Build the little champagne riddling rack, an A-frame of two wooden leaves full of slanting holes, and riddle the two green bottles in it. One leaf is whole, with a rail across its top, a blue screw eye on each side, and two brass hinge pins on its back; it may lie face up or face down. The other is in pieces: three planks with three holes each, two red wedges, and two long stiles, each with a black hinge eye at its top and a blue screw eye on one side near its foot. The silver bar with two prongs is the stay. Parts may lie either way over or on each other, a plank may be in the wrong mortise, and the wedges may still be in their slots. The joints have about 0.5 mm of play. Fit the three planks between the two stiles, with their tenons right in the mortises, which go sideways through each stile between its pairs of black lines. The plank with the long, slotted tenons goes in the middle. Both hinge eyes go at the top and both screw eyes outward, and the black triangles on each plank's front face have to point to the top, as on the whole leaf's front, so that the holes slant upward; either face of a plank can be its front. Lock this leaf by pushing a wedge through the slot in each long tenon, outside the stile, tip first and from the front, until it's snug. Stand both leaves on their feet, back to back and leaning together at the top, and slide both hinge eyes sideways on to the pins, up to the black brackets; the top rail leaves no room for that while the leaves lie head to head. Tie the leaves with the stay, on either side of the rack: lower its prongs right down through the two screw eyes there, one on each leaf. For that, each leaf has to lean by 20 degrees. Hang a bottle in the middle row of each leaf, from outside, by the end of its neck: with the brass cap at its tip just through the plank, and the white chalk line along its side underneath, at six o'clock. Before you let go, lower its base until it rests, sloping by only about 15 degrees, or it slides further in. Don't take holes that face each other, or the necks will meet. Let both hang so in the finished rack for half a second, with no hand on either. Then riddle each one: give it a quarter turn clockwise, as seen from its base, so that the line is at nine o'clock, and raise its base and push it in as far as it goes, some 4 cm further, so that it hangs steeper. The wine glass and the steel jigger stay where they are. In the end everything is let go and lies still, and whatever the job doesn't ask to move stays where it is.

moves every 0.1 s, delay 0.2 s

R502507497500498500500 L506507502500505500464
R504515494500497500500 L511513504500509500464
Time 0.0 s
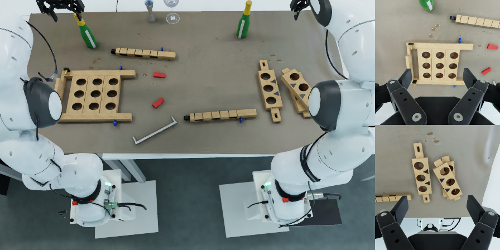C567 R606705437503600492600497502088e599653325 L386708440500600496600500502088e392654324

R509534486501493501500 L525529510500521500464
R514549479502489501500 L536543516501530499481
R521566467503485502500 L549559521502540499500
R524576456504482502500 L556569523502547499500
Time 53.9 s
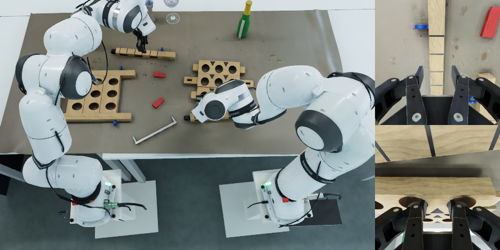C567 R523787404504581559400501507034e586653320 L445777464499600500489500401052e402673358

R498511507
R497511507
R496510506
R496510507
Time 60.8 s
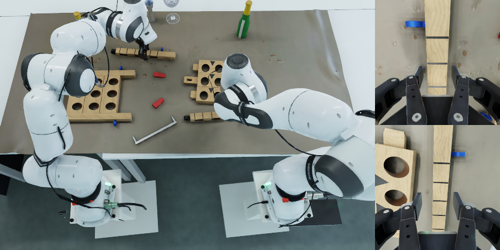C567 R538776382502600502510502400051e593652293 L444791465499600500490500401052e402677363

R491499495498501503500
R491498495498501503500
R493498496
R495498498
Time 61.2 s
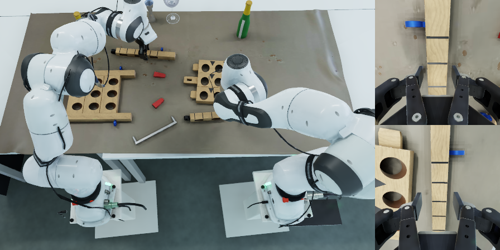C567 R537777381501600501508501400051e593652294 L444791465499600500490500401052e402677363

R498498500
R499498500
hold
hold
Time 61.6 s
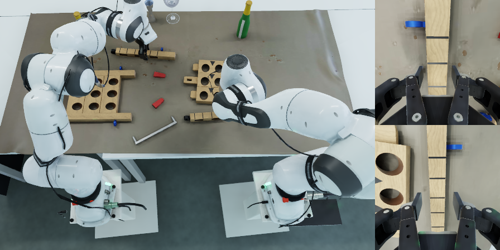C567 R536777380500600500507501400051e593652294 L444791465499600500490500401052e402677363

hold
hold
R501502499 L500500499499500501460
R501505499 L500500499499500501460
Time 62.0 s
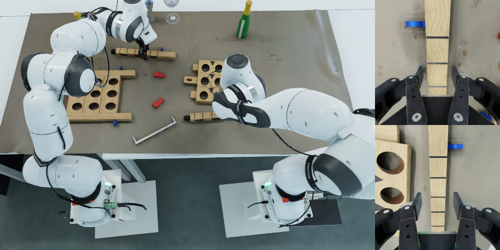C567 R536777381500600500508501400051e593652294 L444791465499600500490500401052e402677363

R501510499 L500500500499500500460
R501516499 L500499501500500500464
R501523499 L500496501500500500469
R500528500 L500492501500500500469
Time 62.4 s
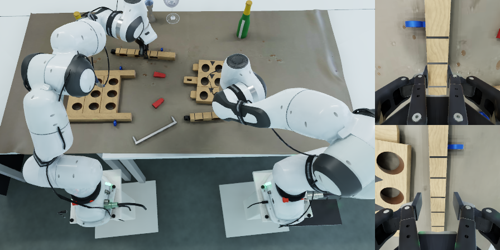C567 R536777380500600500508500400051e592652295 L444791464499600500489500401031e402677363

R500530500 L503478499500498500469
R500530501 L506465497500495500490
R501526501 L515451492500487500490
R501523501 L523443486500479499490
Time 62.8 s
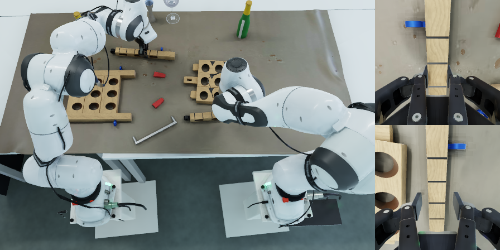C567 R536784380499600500508500400051e591651299 L444787464498600500491499400031e403676361

R501518501 L536448477500466498490
R501515501 L546456469500456497490
R502511501 L554474463500446497490
R502508501 L554488460500442497490
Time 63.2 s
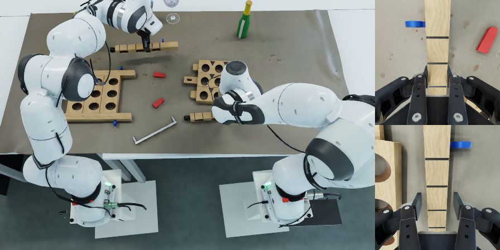C567 R535788380499600499508499400051e589651303 L452771460497600500521501402031e405671355

R503507501 L539499468499455497490
R503506501 L538504467499453497490
R503506501 L539505468500449496490
R503506501 L531504475500459496490
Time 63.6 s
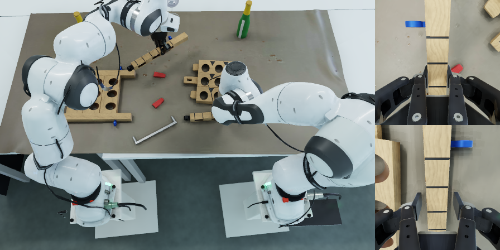C567 R535789380499600499508499400051e589651304 L468768450496600500567502426031e411668350

R502504501 L535513474501460496490
R501503501 L536521473501458496490
L533535475500462496490
L530544478500469496490
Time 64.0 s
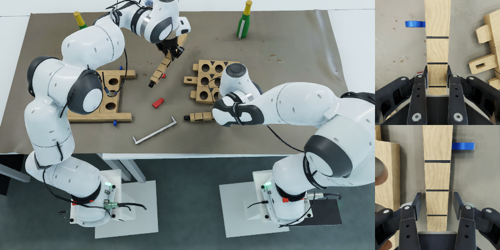C567 R536790380499600500508500400051e589651305 L478771442497600500593503464031e415668348

L521545486500479496490
L514543494499487496490
L508532500499493497490
L505522502500496497490
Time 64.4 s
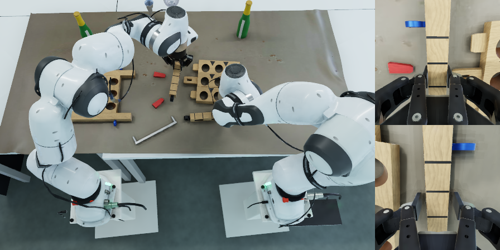C567 R536791380500600500508500400051e589651305 L485782435497600500599503489031e418670348

L506512503500497497490
L506507502500498497490
L506504501500498497490
L506504501500499497490
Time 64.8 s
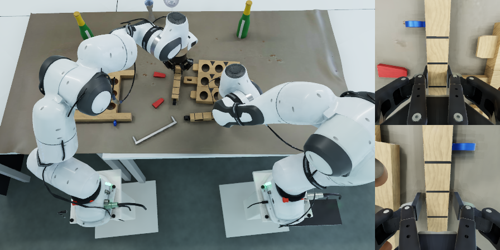C567 R536791380500600500508500400051e589651305 L485787436497600499600503491031e419671350

L506504501500499497490
L506504501500499497490
L506505501500499497490
L504505500
L503504499
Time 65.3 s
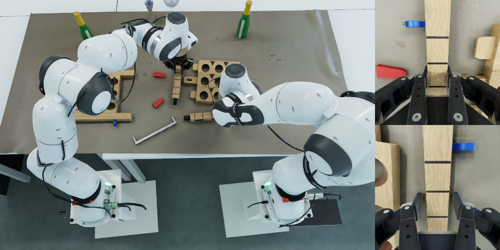C567 R536790380500600500508500400051e589651305 L486787436499600499600501492031e419671350

L501502499
hold
hold
hold
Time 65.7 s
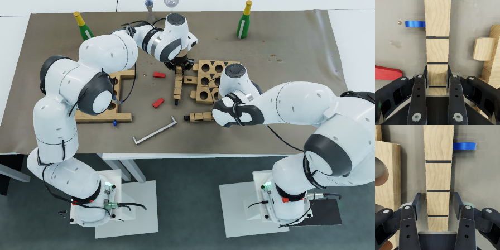C567 R536790381500600500508500400051e589651305 L487788436500600499600500493031e420672351

R500500499500500500460 L500499500
R500500499500500500460 L500500500
R500500499500500500460 L499502500
R500500499500500500465 L499504500500500500490
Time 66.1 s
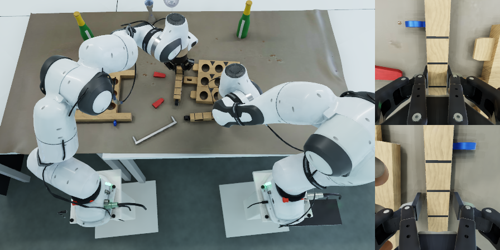C567 R536790381500600500508500400035e589651305 L487788436500600499600500493031e420672351

R500495499500500500469 L499506500
R500491499500500500469 L499507499
R503478502500498500469 L500507499
R505465505500496500490 L500506500500499500490
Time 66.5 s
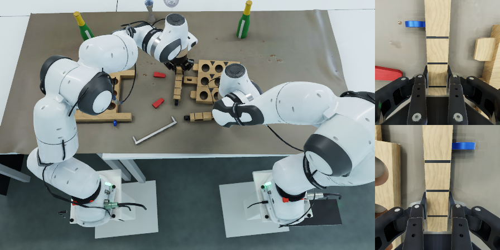C567 R536790380500600500508500400031e589651304 L486789436500600499600500493031e420672351

R514449514501489500490 L500505500
R523438523501482501490 L500503501
R537441536501470501490 L501502500
R547448546501460501490 L501502500
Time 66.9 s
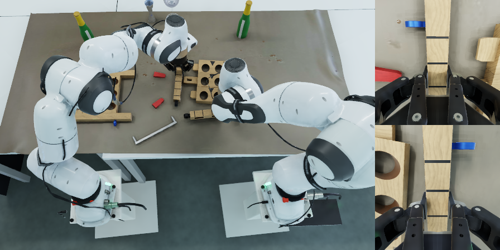C567 R537781384500600500515500401031e591651301 L486790436500600499600500493031e420672351

R556466557500450501490 L501502500
R560481562499445500490 L501502500
R545493547498458500490
R543502550497457500490
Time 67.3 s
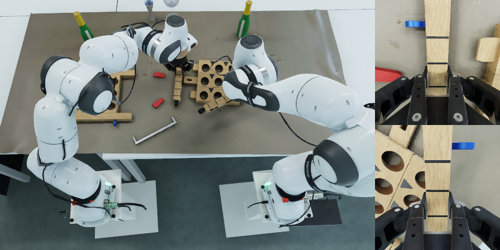C567 R552768399500600503558502419031e595651300 L486790436500600499600500493031e420672351

R545507555497451499490
R548516560498448500490
R550526563498450500490
R541538553498461500490
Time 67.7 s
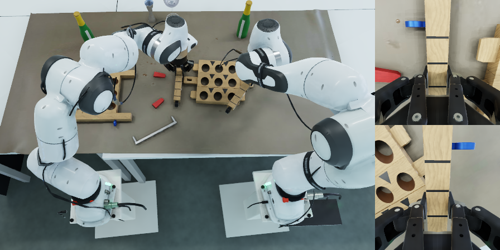C567 R566768414500600501589501454031e595651311 L486791436500600499600500494031e420672351

R531547543499470500490
R519544529499480500490
R511538519499487500490
R507524511500492500490
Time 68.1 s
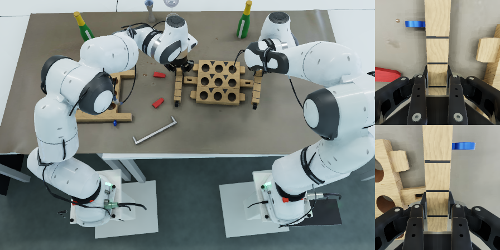C567 R576781427500600500599500486031e594653325 L486791436500600499600500494031e420672351

R506514508500495501490
R506505506501497501490
R506501505
R506500504
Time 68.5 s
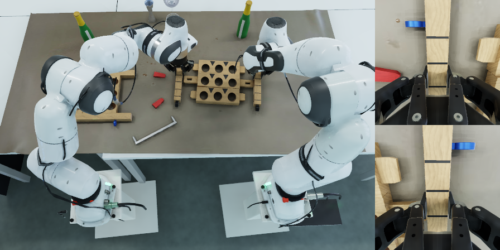C567 R577787429500600499600500491031e594655333 L486791436500600499600500494031e420672351

R506500503
R506500503
R505500503
R504501502
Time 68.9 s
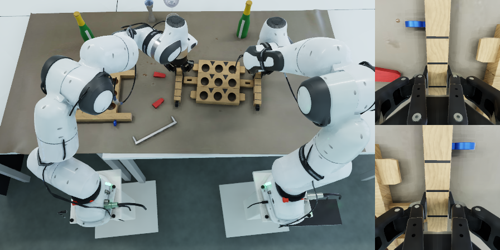C567 R577787429500600500600500492031e594655333 L486791436500600499600500494031e420672351

hold
hold
R498500500
R497500500
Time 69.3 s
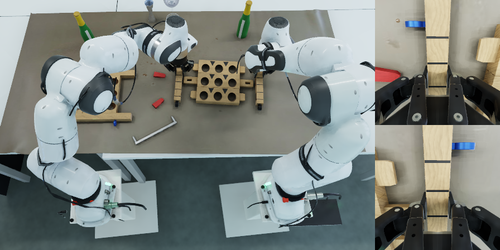C567 R579787430500600500600500493031e594655333 L486791436500600499600500494031e420672351

R497500500
R497500500
R497500500
R497500500
R497500500
R498500500
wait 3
